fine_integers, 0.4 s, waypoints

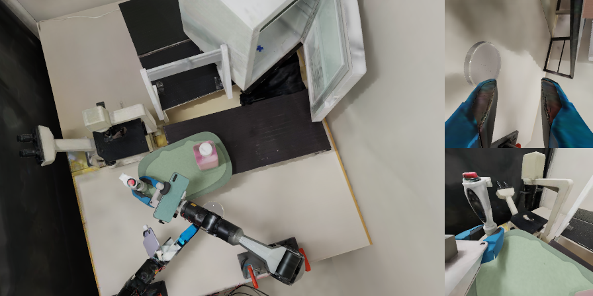R 387 100 260, 69 65 -30, 70 -71 5, 33. L 202 -46 116, 48 -75 -45, 24 -38 89, 48. Camera 172 -140 1534, 20 -6 -98, -30 -96 0
38716,9975,25980,-20671,-8885,-15499,3313,20235,-4630,11588,19738,5738,3556,4826

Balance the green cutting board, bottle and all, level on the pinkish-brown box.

38644,10017,25034,-20791,-8840,-15289,3268,20237,-4633,11593,19722,5749,3558,4872
